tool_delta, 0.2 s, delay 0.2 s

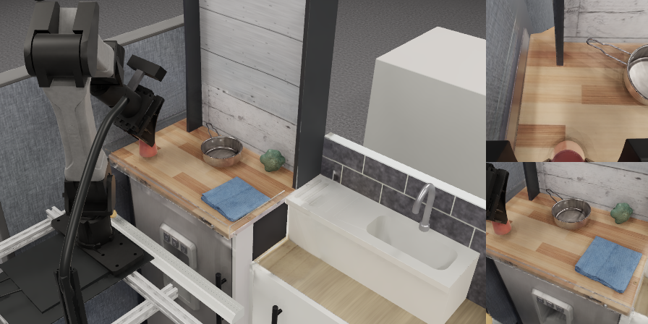R -215 684 1118, 44 75 50, 75 0 -66, 34. Camera 730, 1 55 83, 100 -1 0

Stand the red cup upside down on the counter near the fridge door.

R499499503500499500516
